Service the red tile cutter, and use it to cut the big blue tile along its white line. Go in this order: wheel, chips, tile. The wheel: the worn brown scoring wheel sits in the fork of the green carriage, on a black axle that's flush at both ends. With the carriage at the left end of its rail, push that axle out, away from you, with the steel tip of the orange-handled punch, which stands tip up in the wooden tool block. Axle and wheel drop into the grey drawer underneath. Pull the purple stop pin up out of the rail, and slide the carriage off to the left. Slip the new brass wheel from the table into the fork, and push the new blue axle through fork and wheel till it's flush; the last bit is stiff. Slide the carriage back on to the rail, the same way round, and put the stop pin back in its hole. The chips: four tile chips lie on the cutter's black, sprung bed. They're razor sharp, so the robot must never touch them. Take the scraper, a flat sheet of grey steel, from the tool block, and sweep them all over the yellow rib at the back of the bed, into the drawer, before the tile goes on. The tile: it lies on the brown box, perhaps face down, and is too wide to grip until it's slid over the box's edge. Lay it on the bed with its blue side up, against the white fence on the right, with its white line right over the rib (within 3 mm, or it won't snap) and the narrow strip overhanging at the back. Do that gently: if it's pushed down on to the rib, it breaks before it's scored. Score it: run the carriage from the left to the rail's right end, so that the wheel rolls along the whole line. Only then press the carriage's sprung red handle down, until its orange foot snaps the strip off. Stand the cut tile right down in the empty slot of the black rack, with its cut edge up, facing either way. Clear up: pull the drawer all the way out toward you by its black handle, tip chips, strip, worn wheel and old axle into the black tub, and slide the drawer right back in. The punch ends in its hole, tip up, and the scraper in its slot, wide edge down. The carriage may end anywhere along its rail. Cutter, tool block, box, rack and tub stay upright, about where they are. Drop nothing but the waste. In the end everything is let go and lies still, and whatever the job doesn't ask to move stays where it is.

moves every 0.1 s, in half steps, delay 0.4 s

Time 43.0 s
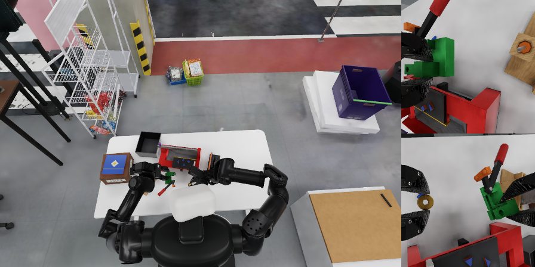C556 R480835378444582511519500598027e588753343 L450828385544589513492490599026e395789298

R460488508 L497504495e472474508
R463494503 L497504495e466468508
R475496500 L492502498
R483496501 L497502497
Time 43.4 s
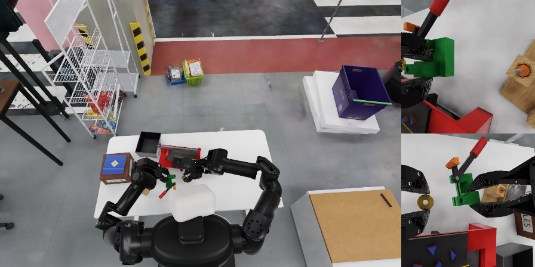C556 R470828384443582504507500600027e579749349 L450830384543590505490499599026e392784304

R493498502 L501504496
R496498501 Le482482505
Le482482505
L496500501
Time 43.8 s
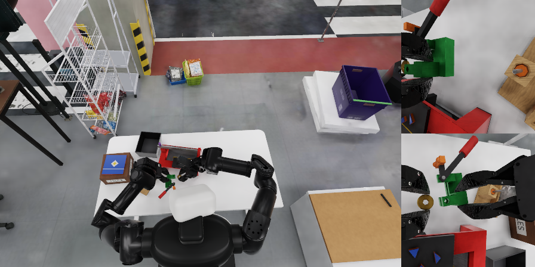C556 R465827384442582504507500600027e575749351 L450830383543590505490500600026e388781306

hold
hold
hold
hold
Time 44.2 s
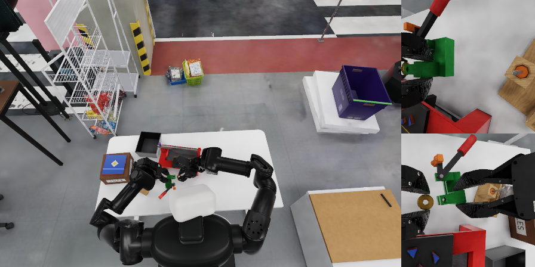C556 R465827385442582504507500600027e574750352 L450831383543590504490500600026e387780306

hold
hold
hold
R492500498
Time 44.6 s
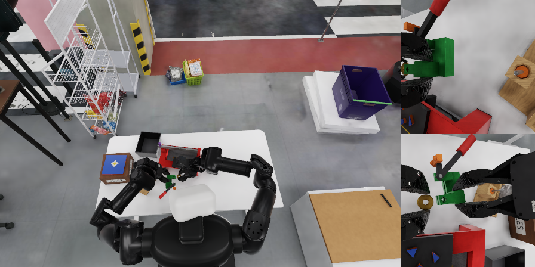C556 R465827385442582504507500600027e574750352 L450831383543590504490500600026e387780306

R486500498
R484500499
R487502500
R492502500
hold
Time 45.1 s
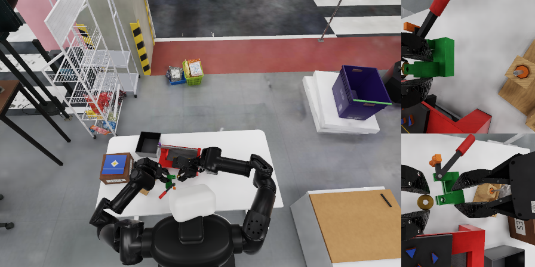C556 R463827384442582504507500600027e573750352 L450831383543590504490500600026e387780306

hold
hold
hold
R494500500
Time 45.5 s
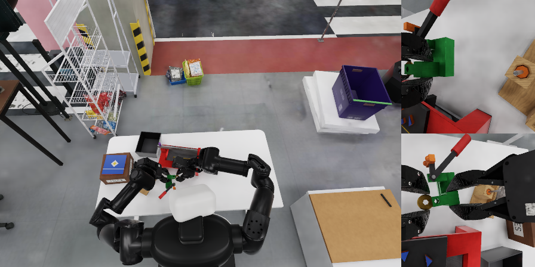C556 R461827384442582504507500600027e571750352 L450831383543590504490500600026e387780306

R484500499
R478500497
R480500498
R488500498500500500514
R496500501500500500510
R500500500500500500509
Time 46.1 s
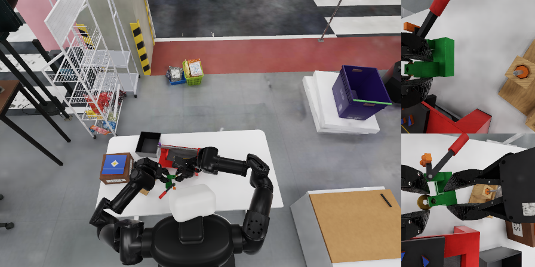C556 R459827384442582504507500600027e569750353 L450831383543590504490500599026e387780306

hold
R510496501
R523494501
R549492497502494494500
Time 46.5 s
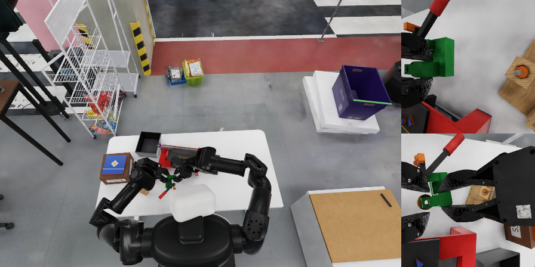C556 R457827384442582504507500600035e568751353 L450831383543590504490500599026e387780306

R569490488504488489500
R575512461509468465487
R573534435511450445487
R548558433513446445490
